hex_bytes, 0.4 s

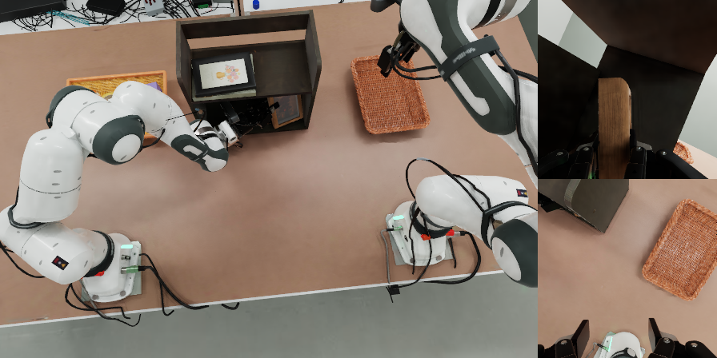R 294 638 488, 0 100 0, 80 0 59, 66. L 8 997 605, 85 -18 49, 40 -40 -83, 29. Camera 1113, -1 95 31, 100 1 0

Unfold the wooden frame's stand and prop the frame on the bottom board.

8008008008008008004478038057FE7F57FD80DFF9
